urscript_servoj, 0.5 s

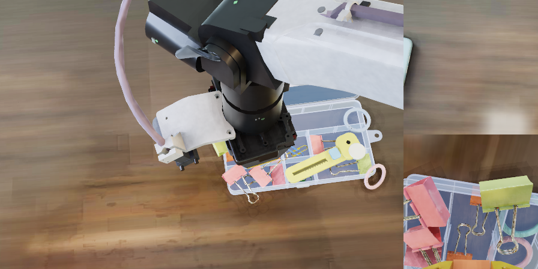R joints 47 118 89 -62 1 -55, 260 -27 52, -1 -2 -100, 98 22 -2, 17. L joints 14 76 97 -84 7 12, 270 354 322, 48 -1 -88, -1 -100 1, 94. Camera 12 17 707, 37 1 -93, -7 -100 -4
servoj([0.8275, 2.0652, 1.5482, -1.0758, 0.0108, -0.9637]) # right
rq_move(209) # right
servoj([0.2379, 1.3218, 1.6979, -1.4631, 0.1270, 0.2145]) # left
rq_move(0) # left

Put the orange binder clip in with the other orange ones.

servoj([0.8310, 2.0775, 1.5198, -1.0383, 0.0152, -0.9588]) # right
rq_move(218) # right
